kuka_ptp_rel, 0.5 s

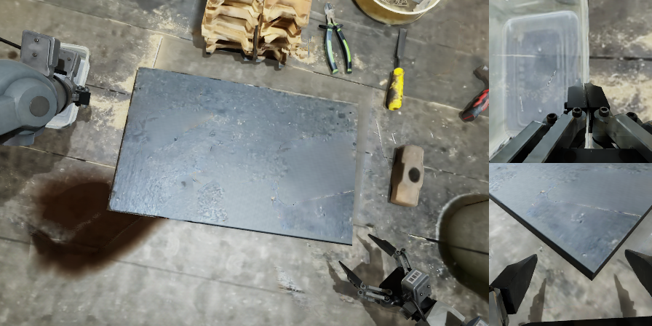R joints -31 35 -84 68 58 45 -3, 308 -241 59, 54 65 -54, 75 -66 -5, 89. L joints 27 -45 46 -63 -86 23 -30, 517 414 41, 41 21 -89, 7 -98 -20, 2. Camera 292 64 699, 22 -6 -97, 20 -97 10

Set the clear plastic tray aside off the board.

R: GRIP(89.0)
L: PTP_REL {A1 0.24, A2 -1.23, A3 0.03, A4 1.93, A5 0.01, A6 -0.72, A7 0.35}
L: GRIP(34.8)
